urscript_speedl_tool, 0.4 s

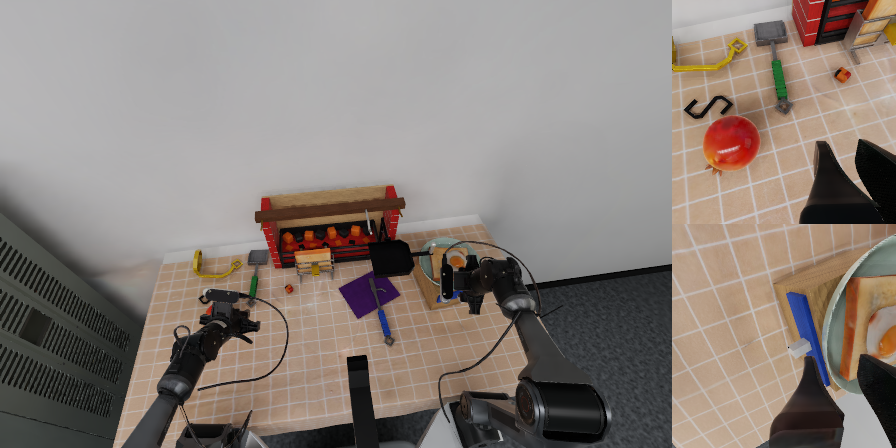R 312 769 427, -1 92 38, 7 -38 92, 34. L -272 784 369, 9 74 67, 99 1 -15, 23. Camera 939, -2 76 65, 100 3 0

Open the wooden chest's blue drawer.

speedl(in_tool([-0.040, -0.034, -0.005, 0.02, 0.13, 1.17]), a=5) # right
rq_move(164) # right
speedl(in_tool([0.000, 0.000, 0.000, 0.00, 0.00, 0.00]), a=5) # left
rq_move(192) # left
